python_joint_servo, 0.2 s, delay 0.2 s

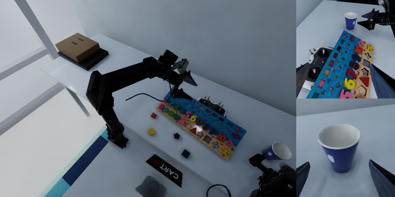R joints -20 46 7 24 -6 -1, 286 -380 73, 94 -21 -27, -21 -98 0, 86. L joints -16 87 74 -31 61 38, 320 63 221, 12 -93 -35, -99 -14 3, 87. Camera -124 14 714, 49 32 -81, 56 -83 1
right.servo_j([-0.355, 0.803, 0.118, 0.425, -0.113, -0.023])
right.gripper.move(0.086)
left.servo_j([-0.287, 1.516, 1.295, -0.537, 1.066, 0.663])
left.gripper.move(0.087)

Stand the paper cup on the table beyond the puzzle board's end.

right.servo_j([-0.375, 0.617, 0.126, 0.169, -0.140, -0.031])
right.gripper.move(0.088)
left.gripper.move(0.088)
